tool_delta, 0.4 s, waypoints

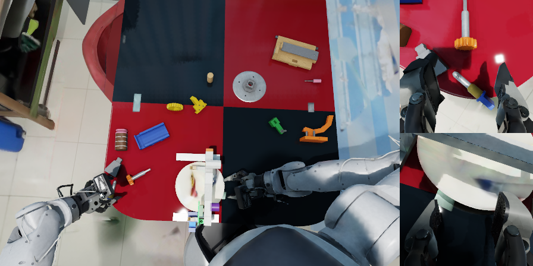R 97 955 13, -86 50 -11, -23 -18 96, 58. L -298 886 8, 52 76 38, 47 12 -87, 59. Camera 994, 0 97 22, 100 0 0

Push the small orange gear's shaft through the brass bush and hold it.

R502501499500501500499 L513495524492469497501
